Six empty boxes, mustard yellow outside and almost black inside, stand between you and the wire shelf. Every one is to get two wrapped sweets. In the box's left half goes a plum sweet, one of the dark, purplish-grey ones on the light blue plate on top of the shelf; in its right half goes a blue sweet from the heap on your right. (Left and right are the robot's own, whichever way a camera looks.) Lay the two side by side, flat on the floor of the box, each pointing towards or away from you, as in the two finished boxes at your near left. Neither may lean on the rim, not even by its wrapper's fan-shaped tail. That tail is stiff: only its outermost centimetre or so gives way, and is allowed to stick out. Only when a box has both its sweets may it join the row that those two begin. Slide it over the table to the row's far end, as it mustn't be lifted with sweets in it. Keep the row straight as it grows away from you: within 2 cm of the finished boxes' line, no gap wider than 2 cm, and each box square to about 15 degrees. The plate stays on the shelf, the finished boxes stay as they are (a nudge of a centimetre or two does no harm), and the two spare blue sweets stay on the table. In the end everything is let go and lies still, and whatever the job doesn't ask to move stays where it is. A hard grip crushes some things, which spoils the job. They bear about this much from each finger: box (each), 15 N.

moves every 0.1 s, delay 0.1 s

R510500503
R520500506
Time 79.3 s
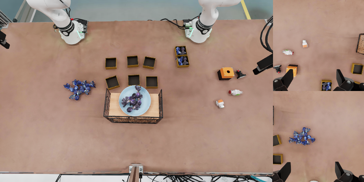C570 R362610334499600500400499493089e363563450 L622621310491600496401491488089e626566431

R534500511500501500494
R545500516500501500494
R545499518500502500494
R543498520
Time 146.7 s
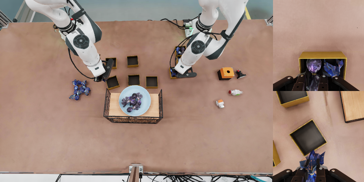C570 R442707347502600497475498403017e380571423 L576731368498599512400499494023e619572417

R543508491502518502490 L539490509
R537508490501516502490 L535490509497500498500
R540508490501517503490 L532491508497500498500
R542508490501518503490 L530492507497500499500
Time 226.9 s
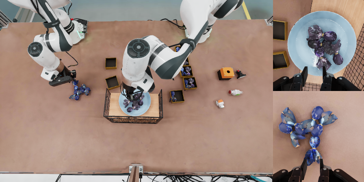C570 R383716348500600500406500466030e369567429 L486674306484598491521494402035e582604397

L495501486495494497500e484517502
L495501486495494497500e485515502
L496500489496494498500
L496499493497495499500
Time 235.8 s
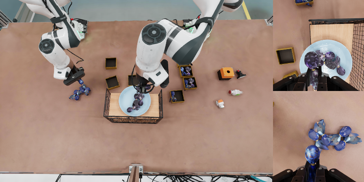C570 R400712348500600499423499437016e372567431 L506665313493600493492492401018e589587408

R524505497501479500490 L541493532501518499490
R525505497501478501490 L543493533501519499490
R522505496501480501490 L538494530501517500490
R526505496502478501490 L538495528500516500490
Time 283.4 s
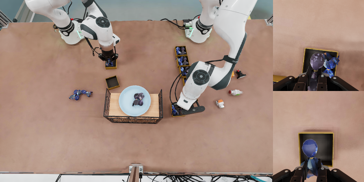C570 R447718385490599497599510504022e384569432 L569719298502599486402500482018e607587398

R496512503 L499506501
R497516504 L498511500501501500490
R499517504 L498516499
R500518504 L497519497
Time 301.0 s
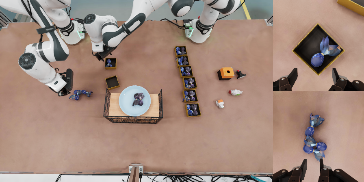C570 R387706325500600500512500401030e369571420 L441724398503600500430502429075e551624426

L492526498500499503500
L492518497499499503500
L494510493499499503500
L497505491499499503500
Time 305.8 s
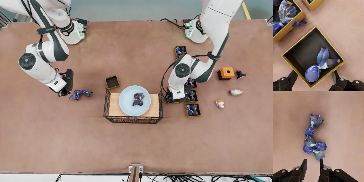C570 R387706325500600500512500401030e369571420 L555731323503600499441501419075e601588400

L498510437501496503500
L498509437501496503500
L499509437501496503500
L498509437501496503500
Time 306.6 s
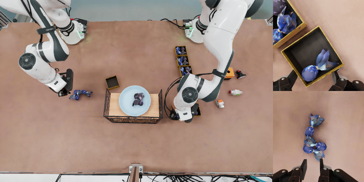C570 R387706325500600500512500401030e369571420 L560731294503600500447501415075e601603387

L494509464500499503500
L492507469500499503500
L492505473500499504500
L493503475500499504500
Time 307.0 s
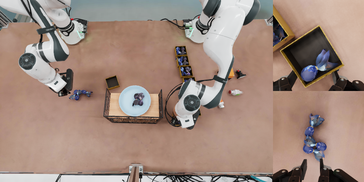C570 R387706325500600500512500401030e369571420 L561731286504600500448501414075e601609384

L494503476500499504500
L495503477501500503500
L494504478501500503500
L494505479500500504500
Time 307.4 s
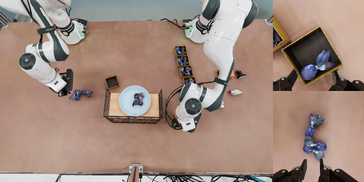C570 R387706325500600500512500401030e369571420 L561730282504600500449502414075e601612382

L493506480500500504500
L493506484500500504500
L493506487500500504500
L492506488500500504500
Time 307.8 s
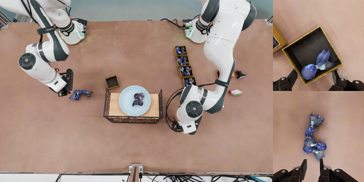C570 R387706325500600500512500401030e369571420 L561730280503600500450502413075e601614381

L492506490500500504500
L492506490500501503500
L493506491500501503500
L494505490
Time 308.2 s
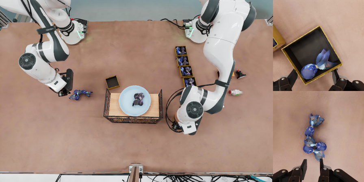C570 R387706325500600500512500401030e369571420 L561730279502600500450501414075e601616381

L494503491
L495499493
L496497496
L498496499
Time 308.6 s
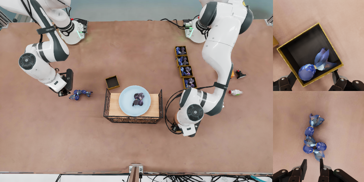C570 R387706325500600500512500401030e369571420 L560732277500600500449500414075e600619380

L500497501
L502498502
L503499502
L503499502
L502499503
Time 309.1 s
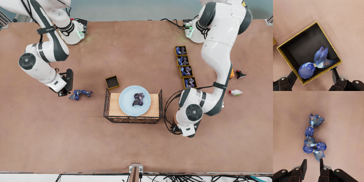C570 R387706325500600500512500401030e369571420 L559732276501600499449500414075e599619380

L501499503
L501499503
L501499503
L501499503
L501499503
R507500504500506500500 L498491505
R514500507500512500500 L496483507
R519501510500515500500 L495468509500501500500
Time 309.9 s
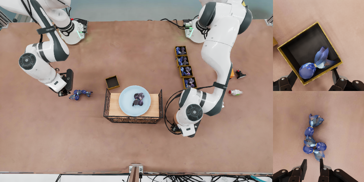C570 R388706325500600500509500400030e369571420 L559731276501600499449500414075e600618380

R521502512500516500500 L494457510500503500500
R518502512500514500500 L494456510501504500500
R514505511500514500500 L494454512501508499500
R512507510500514500500 L495455513500512499500
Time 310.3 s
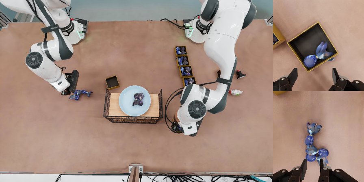C570 R394707328500600501493501400030e371571420 L558720278501600500447500415075e600612382

R511509509500515500500 L494455514500515499500
R508508507499511500500 L496468512499512498500
R508511506499511500500 L498467512499513498494
R508515505499512499500 L499464512499514497494
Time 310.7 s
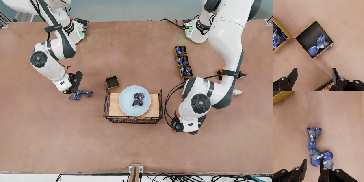C570 R397708330499600501480501402030e372571420 L556707281500600500438500421075e601605386

R509518505499514500500 L499459512499516497494
R507516504499510500500 L500467508499512496500
R507516503500510500500 L501465508498513496500
R506516503500510500500 L501463507498514495500
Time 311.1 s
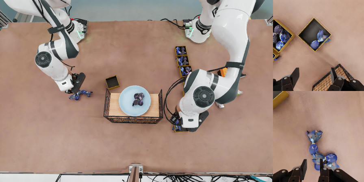C570 R400711331500600501468501405030e373571419 L554697284499600501429500430069e602599389

R506517502499512500500 L501459508498516495500
R505514501499509500500 L502468505498513495500
R502511501499505500500 L502465505497513495494
R500507500 L501463505497514495494
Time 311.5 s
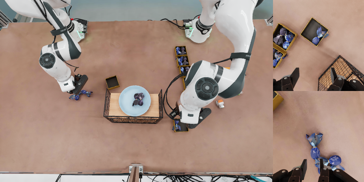C570 R402715332500600501458501409030e373572417 L553686287500600501420501439069e602594393

R498505500 L500458506497516495494
R498503500 L501467503498513495500
R498503500 L498465505497514495500
R499503500 L494464506497516495500
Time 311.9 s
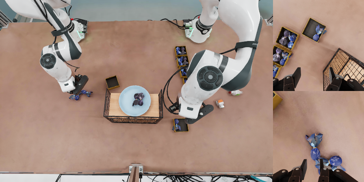C570 R402715332500600501457501410030e374573417 L552675290501600501413502450063e603590396

R499503501 L492467505497516495500
R500502500 L484469509497517495494
L477472511497519495494
L478479508497516495494
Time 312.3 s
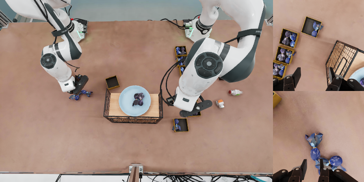C570 R402716332500600500457500410030e374573417 L548666296503600501406503465060e603587400

L474486509497516495500
L471491510497516495500
L467494512497517495500
L464496513497517495494
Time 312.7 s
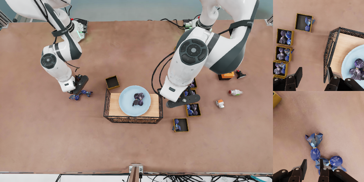C570 R402716332500600500457500410030e374573417 L538662302504600500402504481057e600586402

L462498513497517495494
L462499512497517495494
L474500503497512496500
L473505500497512496500
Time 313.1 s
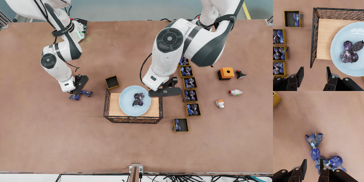C570 R402716332500600500457500410030e374573417 L527662311506600500400506497051e596586404

L471510497497514496500
L464515499497516496500
L470513495497512496500
L470516494497511497494
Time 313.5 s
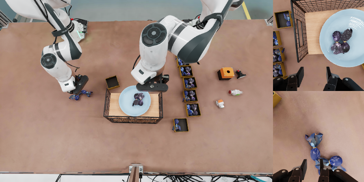C570 R402716332500600500457500410030e374573417 L518664316508600500401508510051e593587405

L472516491497511497494
L474516490497511497494
L475515489497510497500
L478513488497508498500
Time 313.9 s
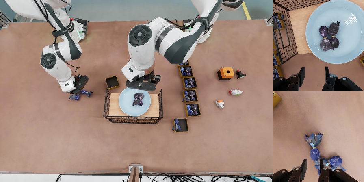C570 R402716332500600500457500410030e374573417 L511669319509600499403509521045e589591404

L482511487497507498500
L485509486497506498500
L488507485497505498500
L488506486496504498500
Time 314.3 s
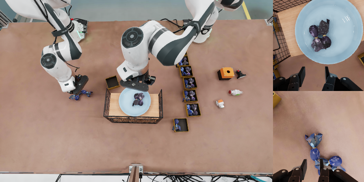C570 R402716332500600500457500410030e374573417 L506672321510600499404510528045e586594403

L488506486496504498500
L488506487496504498500
L489506487496504498500
L492505486497502499500
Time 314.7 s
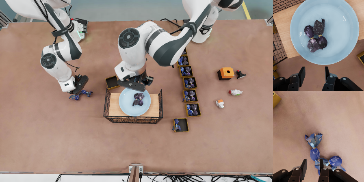C570 R402716332500600500457500410030e374573417 L504674321510599499405510531045e585595402

L494503485497501499500
L495502484496501499500
L496501484496501499500
L496501484496501499500
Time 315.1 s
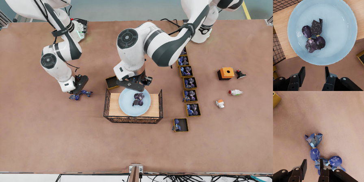C570 R402716332500600500457500410030e374573417 L503675321511599499406511532045e584596402

L495501486
L495499489
L496497492
L498495496
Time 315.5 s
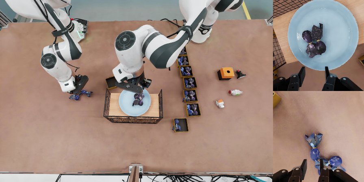C570 R402716332500600500457500410030e374573416 L503676318512599496406512533045e583598401

L500495499
L501496501
L502498502
L502500502
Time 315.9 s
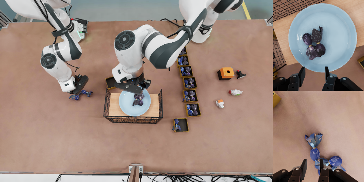C570 R402716332500600500457500410030e374573416 L502675317511599495406512532045e582599400

L502500502
L502500502
L502500502
L502500502
L502500502
L502500502
L502500502
L502500502
L502499502
L502499501
L501498501
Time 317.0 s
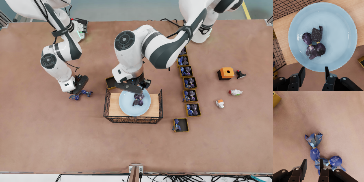C570 R402716332500600500457500410030e374573416 L502675317511599496406512532045e582599400

hold
hold
hold
hold
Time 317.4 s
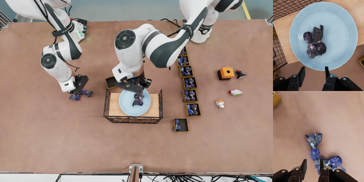C570 R402716332500600500457500410030e374573416 L503675318512599496406512532045e583598401

L499501499
L499501499
L503508493500507500500
L507516488500513500500
L509523486500515500500
L509527487500515500500
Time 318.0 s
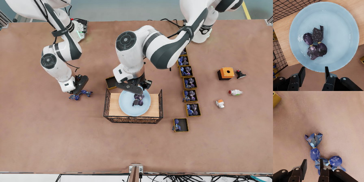C570 R402716332500600500457500410030e374573416 L504677316512599495408513537045e583598400

L507528491500511500500
L504526494500507500500
L502524496500505500500
L500522496500504500500
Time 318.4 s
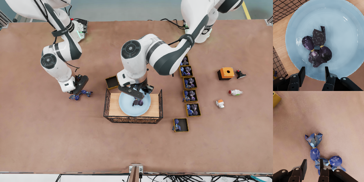C570 R402716332500600500457500410030e374573416 L506685314511599494411513544045e585598399

R506506498 L499515496500503501500
R512511495500499500500 L498510495
R519518492500498500500 L498506494
R525523490 L498503494
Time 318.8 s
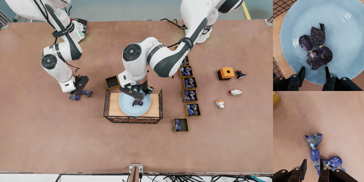C570 R402717332499600501457500410030e374574415 L507688315511599495412512545045e585598399

R523525491500498499500 L496504492500498502500
R519526492 L495505489500493504500
R512525494 L494506486501488505500
R508524495 L492507485502484507500
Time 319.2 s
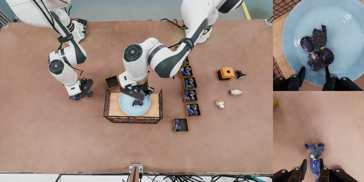C570 R407724330499600502459502409030e377578409 L507688313510599494410512543045e586599398

R506521496 L490508485503482508500
R505519497 L487509485504482509500
R505513497 L486509485504482509500
R505507497 L485509485505482509500
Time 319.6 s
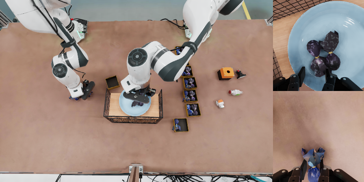C570 R407730330500600502459502409030e378581405 L508689310506600496404507528045e587600397

R504502497 L485507488504486507500
R504500497 L486505491503491505500
R504499498 L487504494502495504500
R503499499 L488503496502497503500
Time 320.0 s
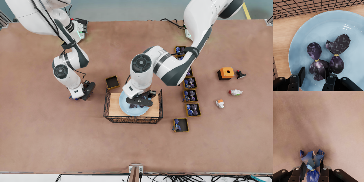C570 R408732329500600502459502409030e378582404 L507691308502600498401503517045e587602395

R502500500 L488502497502497503500
L488502497502498503500
R499500502499499500470 L490501497502498502460
R498501502499499501470 L493499496501499501460
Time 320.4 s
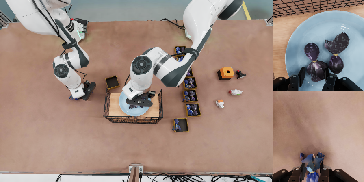C570 R409731329500600501459501409030e378582404 L505692308501600500401501515045e586604394

R498501502500500501471 L495498496500500500460
R498501503500500500483 L497500498500500500471
R498500503500500500483 L500500499500500500480
R498500503500500500483 L501500500500500500480
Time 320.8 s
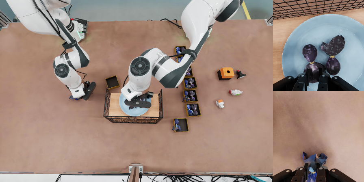C570 R409732328500600500460500408018e379582404 L503691307500600500401500514021e584606394

R498500503 L502500500500500500480
R498500503 L503500501
R498500503 L503500501
R498500503 L503500501
R498500503 L503500501
R498494503 L503494501
R498488503 L503488501
R498476503 L503476501
R498464503 L503464501
R498453503 L502453501
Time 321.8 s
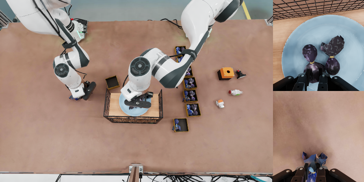C570 R409731328500600500460500408018e378581405 L503690307500600500401500514021e584606394

R499446504 L502447501
R499450505 L500452503
R500457506 L499460503
R501471507 L499474503
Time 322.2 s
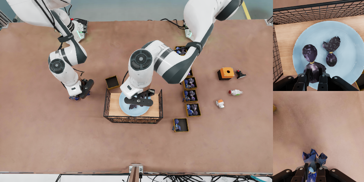C570 R408720327499600499460498408018e377577411 L504679306500600500401500513021e584605395

R502482507 L499484503
R503489507 L499490503
R503491506 L500492503
R504490505 L500492503
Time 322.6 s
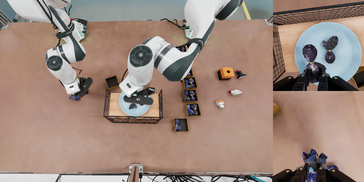C570 R408716328498600499460498408018e376575414 L504675306500600500401500513021e584605395

R504490504 L500492502
R503491503 L500493502
R502494501 L500495502
R500497501 L500497501
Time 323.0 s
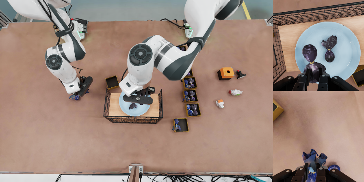C570 R409714329499600500459499409018e376574415 L504674307500600500401500514021e584605395

hold
R499502501
R500503500
R501502499
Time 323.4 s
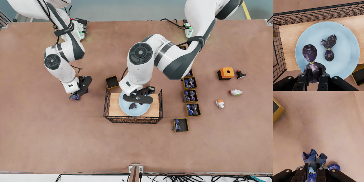C570 R408713329500600500460500409018e375574416 L504673307500600500401500514021e584604395

R501501499
R501501498
R501501498
R501501498
R501501498
R501501498 L509494496
R501501498 L518488493
R501501498 L529480488
R501501498 L537474485
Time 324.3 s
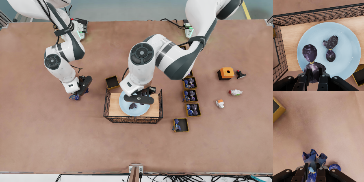C570 R408713329500600500460500408018e375574416 L506672306500600500401500514021e585604395

R501501498 L540472485
L542473486
L542476488499499500490
L542479488
